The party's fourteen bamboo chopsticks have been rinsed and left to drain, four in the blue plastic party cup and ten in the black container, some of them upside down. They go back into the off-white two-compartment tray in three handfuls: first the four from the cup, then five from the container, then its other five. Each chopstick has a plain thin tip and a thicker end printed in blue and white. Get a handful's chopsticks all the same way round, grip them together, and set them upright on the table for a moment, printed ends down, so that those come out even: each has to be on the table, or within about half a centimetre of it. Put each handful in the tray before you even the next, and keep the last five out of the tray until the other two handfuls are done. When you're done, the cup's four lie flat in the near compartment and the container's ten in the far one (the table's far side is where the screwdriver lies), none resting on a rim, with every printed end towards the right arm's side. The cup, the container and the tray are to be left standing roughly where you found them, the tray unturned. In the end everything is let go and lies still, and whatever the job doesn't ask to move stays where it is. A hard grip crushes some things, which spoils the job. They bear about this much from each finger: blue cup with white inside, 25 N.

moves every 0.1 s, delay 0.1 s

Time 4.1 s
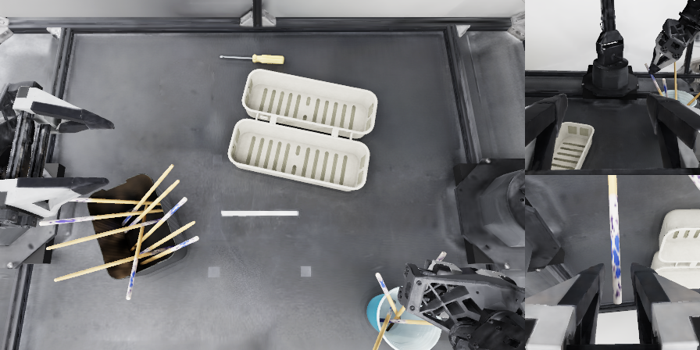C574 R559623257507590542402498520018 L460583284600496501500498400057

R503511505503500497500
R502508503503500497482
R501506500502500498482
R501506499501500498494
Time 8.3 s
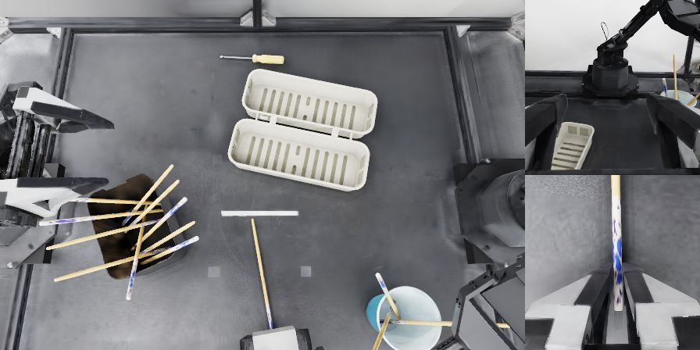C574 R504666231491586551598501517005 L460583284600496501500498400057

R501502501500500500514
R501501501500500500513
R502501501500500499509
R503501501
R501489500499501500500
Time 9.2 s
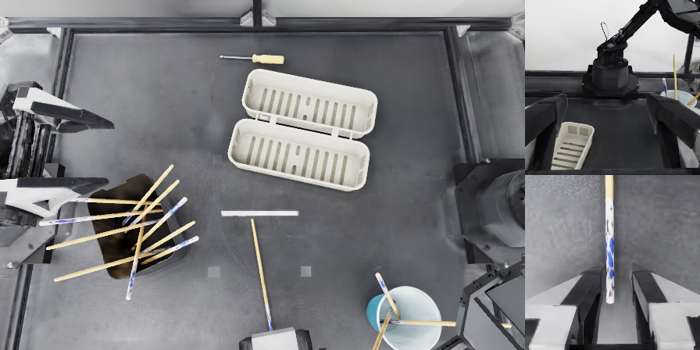C574 R505662230493586550598497519015 L460583284600496501500498400057

R507413503485490487500
R518413506483484484500
R526416508482480483500
R537421509480475484500
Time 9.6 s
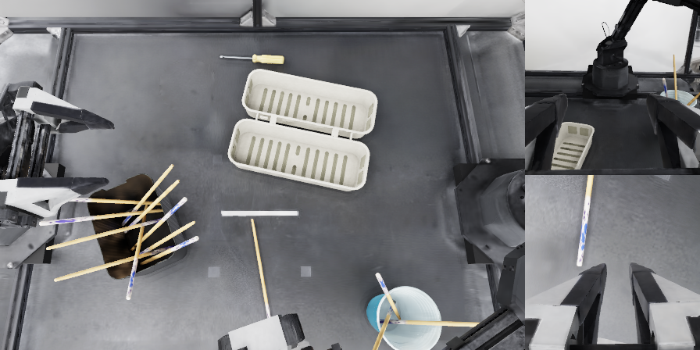C574 R511637231505593536591481538015 L460583284600496501500498400057

R545427510479471485500
R555439512479468485500
R563448512479465485500
R572465509479463483500
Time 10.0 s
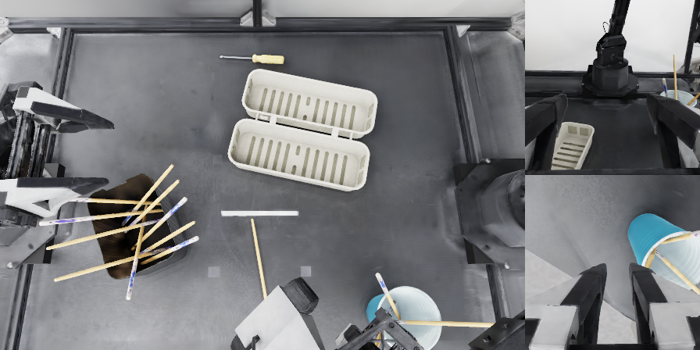C574 R530613234517597514558478578015 L460583284600496501500498400057

R577477506479462482500
R575495504480463480500
R571506503481465479500
R555509501486474483500
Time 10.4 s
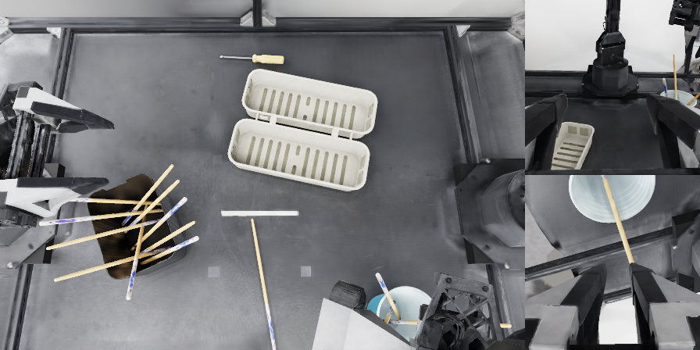C574 R553609236534594504517490598015 L460583284600496501500498400057

R540507500490482488500
R521503500494491494500
R510501500497496498500
R503499499
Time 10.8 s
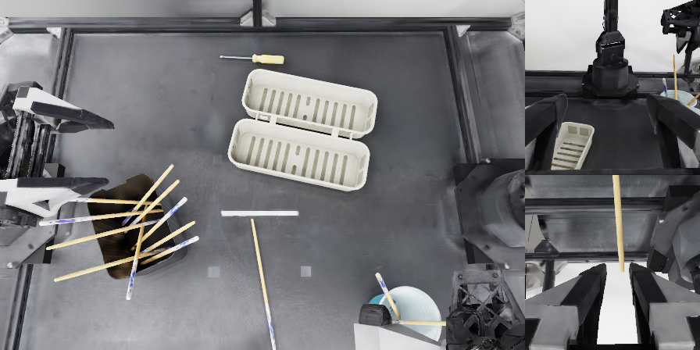C574 R565611237546589503496499600015 L460583284600496501500498400057

R502499499
R501498498
R501499498
hold
hold
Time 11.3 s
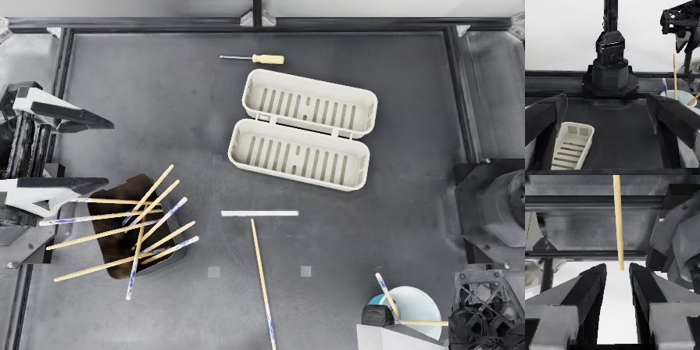C574 R566611237546589503495500600015 L460583284600496501500498400057

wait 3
R506510502500499500500
R513520503500497500500
R518531503500497500500
R520536503
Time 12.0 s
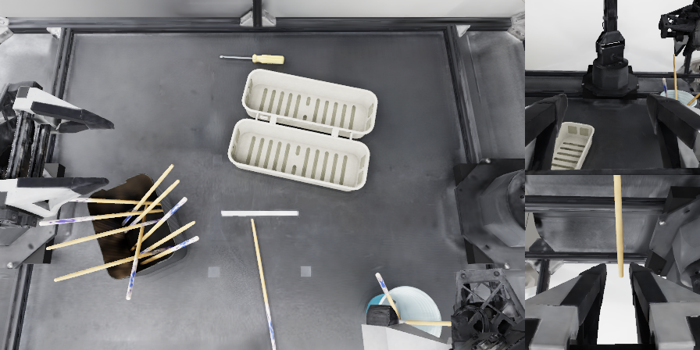C574 R569615237546589503493501600015 L460583284600496501500498400057

R515529503
R510519502
R505510501
R502505501
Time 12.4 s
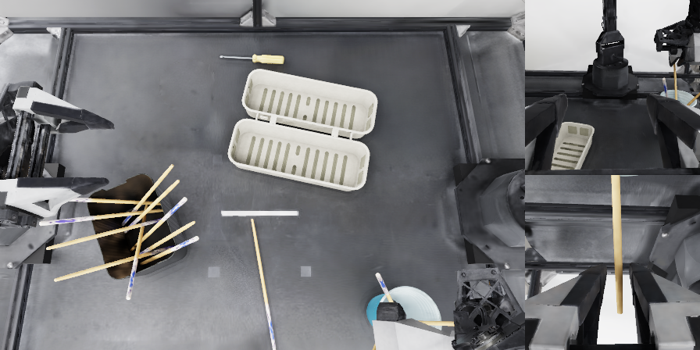C574 R573624238545589503492500600015 L460584284600496501500498400057

R501502501500499499484
R501501501500499499484
R500501500500500499495
hold
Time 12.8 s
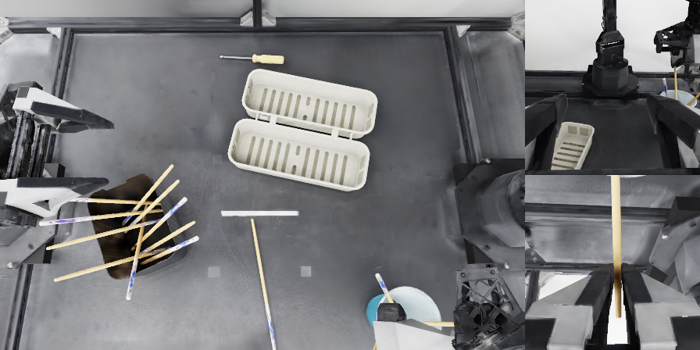C574 R574624238545589503491501600004 L460584284600496501500498400057

R497496500
R493491500500501497500
R498474499500501496497
R504459499500500495497
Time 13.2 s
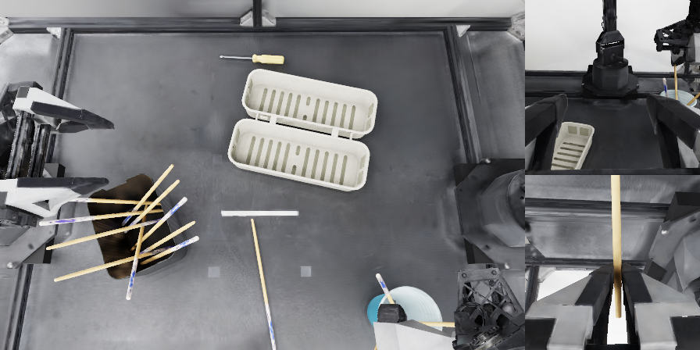C574 R574622238547588504491501600004 L460584284600496501500498400057

R515442501500500497497
R524430502
R519430502496498502497
R510436502492496504497
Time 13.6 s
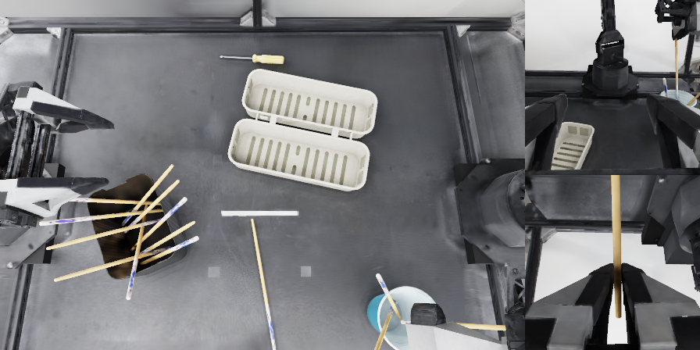C574 R579603238551586504491501600004 L460584284600496501500498400057

R478459503483490507497
R453479503476484511497
R430501507473480514497
R420513509472477516497
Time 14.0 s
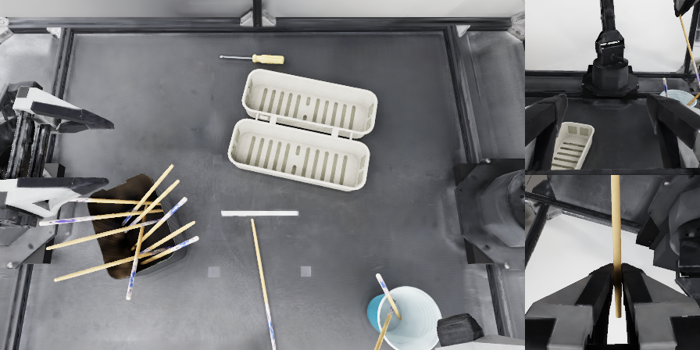C574 R572590239543590492472522594004 L460584284600496501500498400057

R419524512473475517497
R421530515474475518497
R426538519477475517497
R430543522479475516497
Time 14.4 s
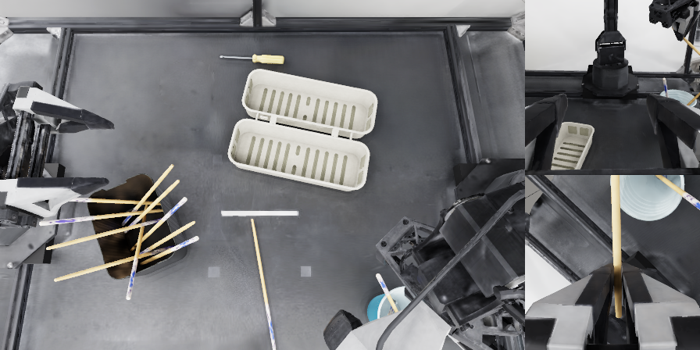C574 R546600244531591474437540566004 L460584284600496501500498400057

R436549525482476515497
R441552527483477515497
R446556529485479515497
R449558531485480516497
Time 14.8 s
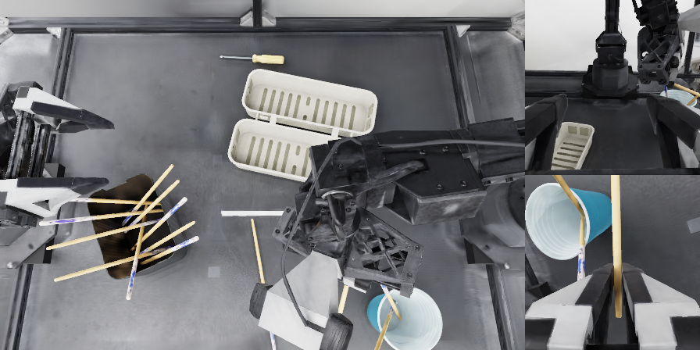C574 R525618253525589463413538531004 L460584284600496501500498400057

R452559532486481517497
R454561532487482518497
R456561531488483519497
R459561530489484520497
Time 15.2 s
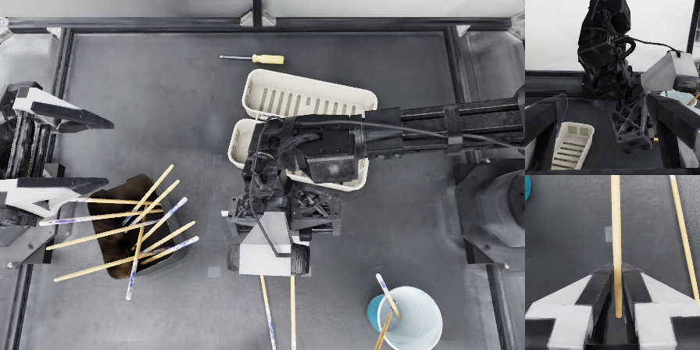C574 R510641263519587454402521500004 L460584284600496501500498400057

R469551521492488516497
R478542514495492513497
R486526506497496508497
R491516502498499504497
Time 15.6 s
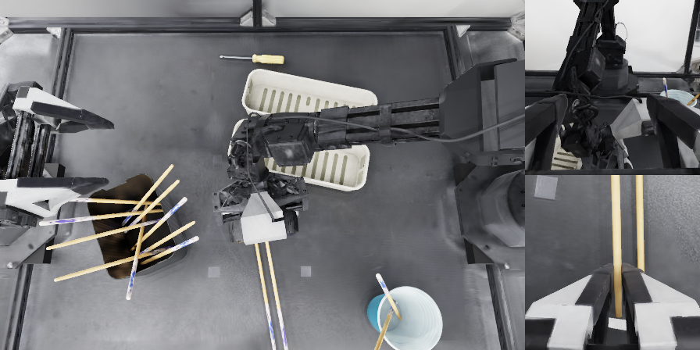C574 R501660270512585449402503483004 L460584284600496501500498400057

R494506502
R494500502
R495497502
R495496502
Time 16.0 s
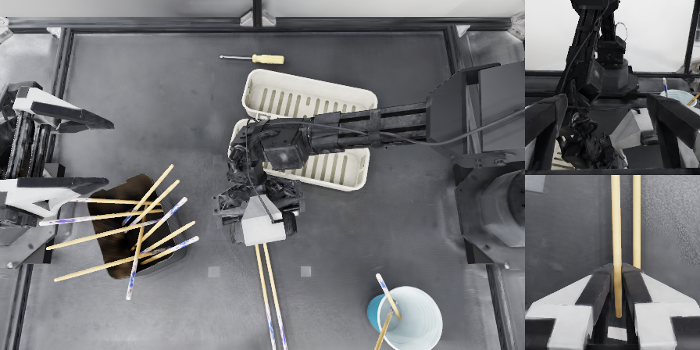C574 R501663270511585448402502481004 L460584284600496501500498400057

R495496502
R495496502
R496497503
R498498502
R499498501
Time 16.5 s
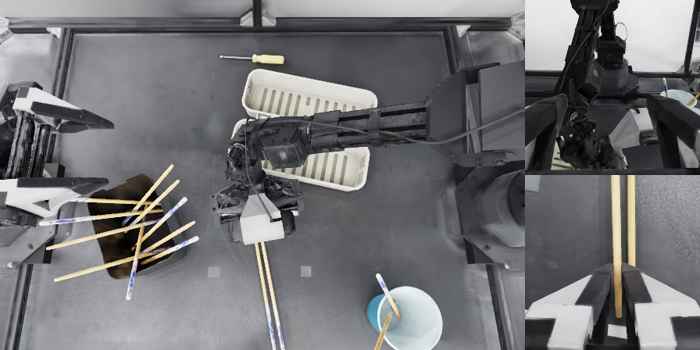C574 R500663270510585448402501482003 L460584284600496501500498400057

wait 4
R500502500
R499505500
R500505500500500500514
R501505500500500500514
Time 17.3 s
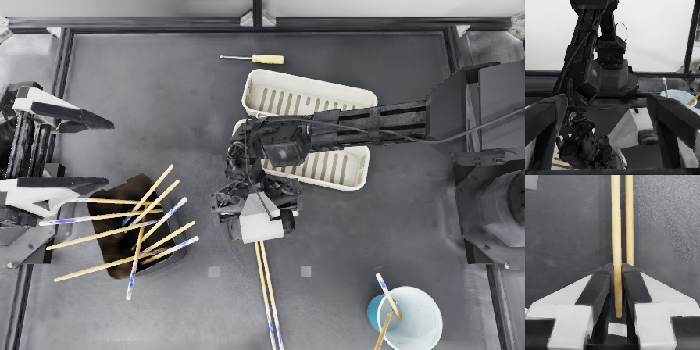C574 R499663271510585448402500482005 L460584284600496501500498400057

R500503500500501500511
R501503500
R501492498501499501500
R501481496501498502500
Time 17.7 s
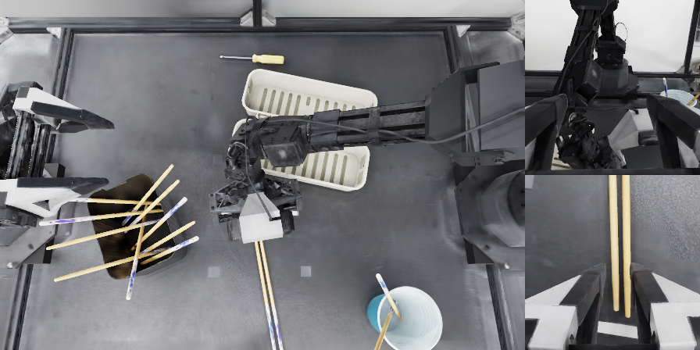C574 R499663271509585448402499483016 L460584284600496501500498400057

R510463489505492505500
R519447484509486509500
R531438471515475515500
R538435463519466519500
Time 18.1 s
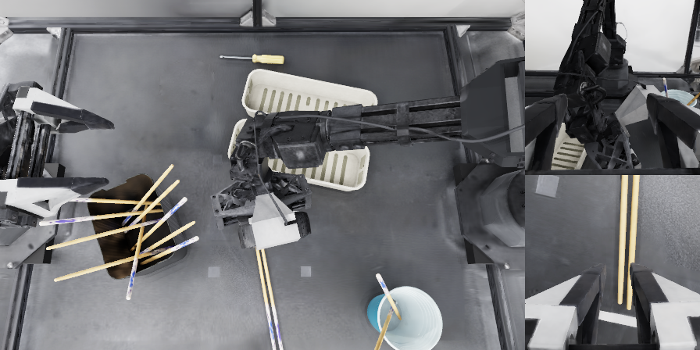C574 R502651269508589455404494472016 L460584284600496501500498400057

R544437457521461522500
R546440456521460523500
R550447456520459523500
R552452456519458523500
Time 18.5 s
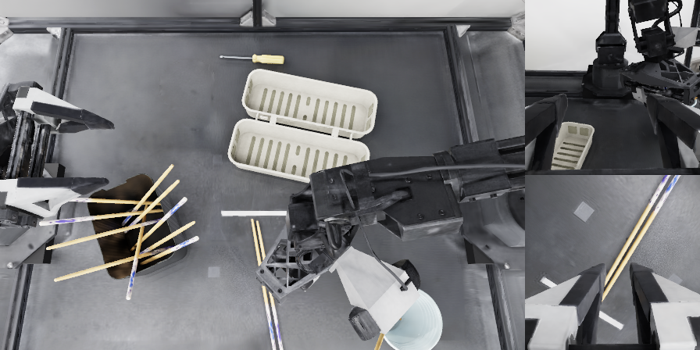C574 R517628254498598479431483430016 L460584284600496501500498400057

R555461456518455524500
R558468456518453525500
R547480463520453526500
R535489469522453527500
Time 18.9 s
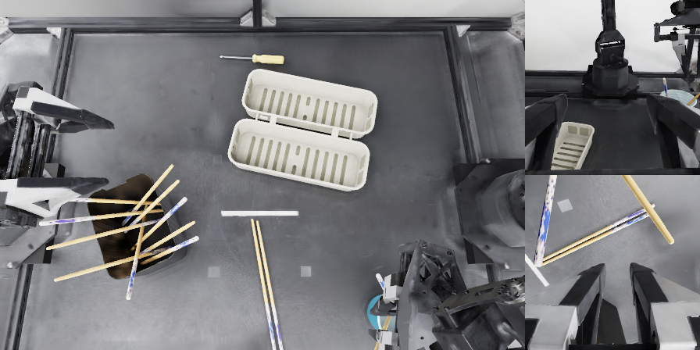C574 R536613238475596492483488402016 L460584284600496501500498400057

R518497482519464522500
R507501492515474517500
R500504499510487510500
R499505500506494505500
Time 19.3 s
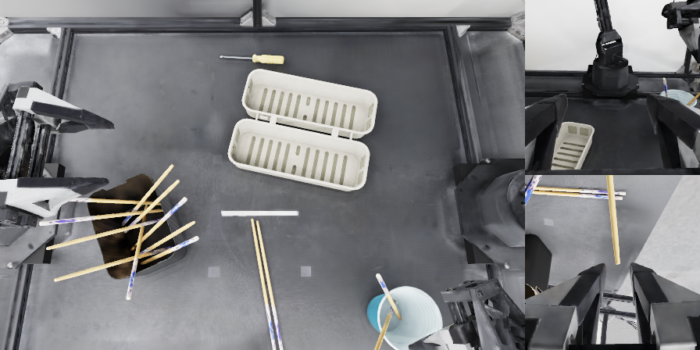C574 R544610231454589496524508403016 L460584284600496501500498400057

R500505499503497502500
R500505499
R500505498
R499505498
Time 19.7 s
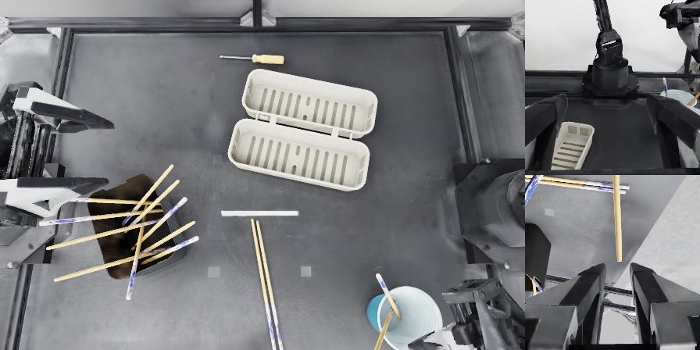C574 R544610232451587496526510404016 L460584284600496501500498400057

R500505498
R500505499
R500503500
hold
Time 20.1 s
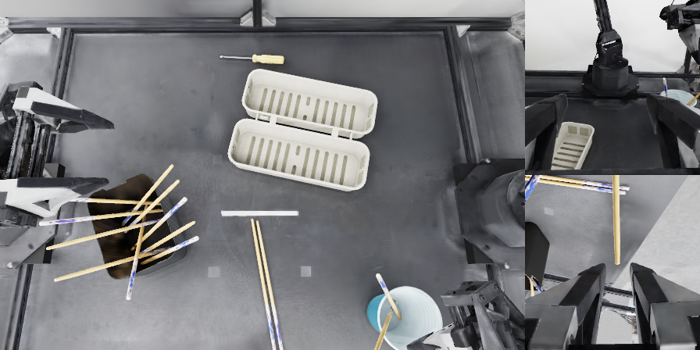C574 R544610231451587497527512405016 L460584284600496501500498400057

hold
hold
R492515501501502499500
R485528502502503498500
R479536502501503499500
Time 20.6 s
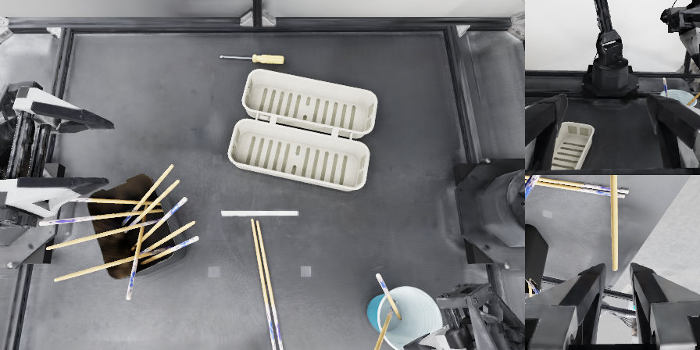C574 R543614231452588498527513405016 L460584284600496501500498400057

R477538503500503499500
R482528502
R488518503
R494508502
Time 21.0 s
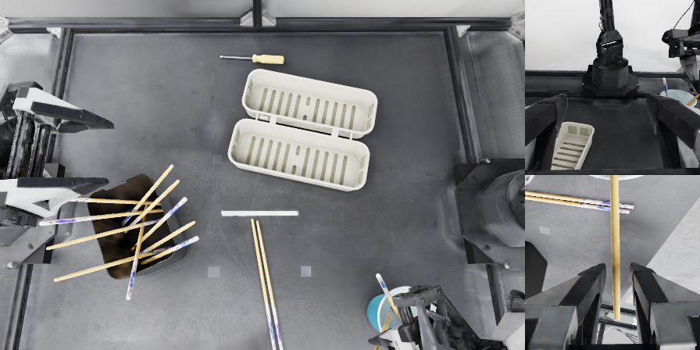C574 R536625231453588499525513404016 L460584284600496501500498400057

R497502502
R499496501499501502483
R500492500499500502483
R500493500499500502494
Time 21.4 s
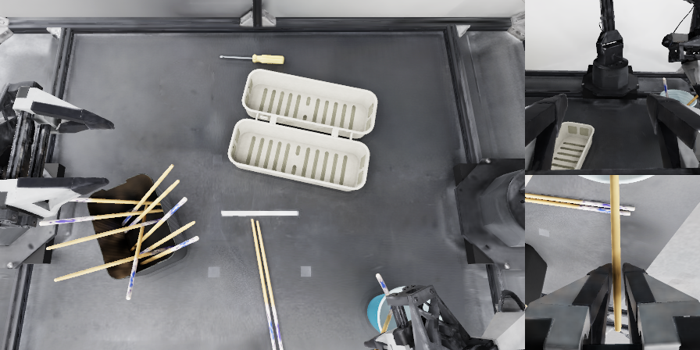C574 R535627231453588500525513404005 L460584284600496501500498400057

R500493500
R497486501497500503500
R495480502496501503500
R489464501495502503497
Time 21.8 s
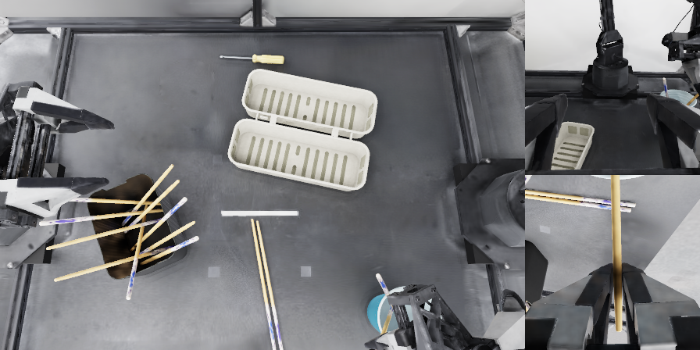C574 R535626231451587499525513404003 L460584284600496501500498400057

R481448499495502504497
R473435494496502503497
R468430490498502501497
R469435490494506497497
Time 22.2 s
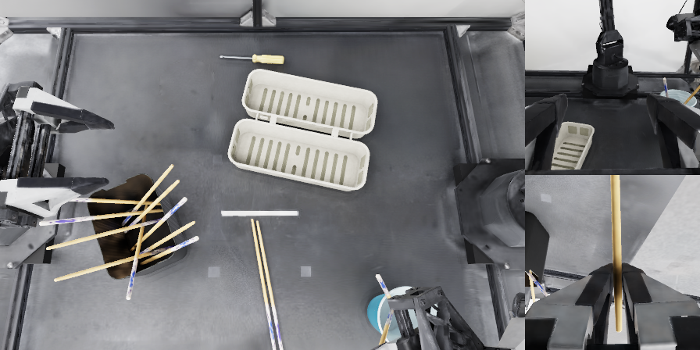C574 R529610229450586497524510403003 L460584284600496501500498400057

R472441492490510495497
R476467505483521488497
R479491515477529481497
R480523533477537475497
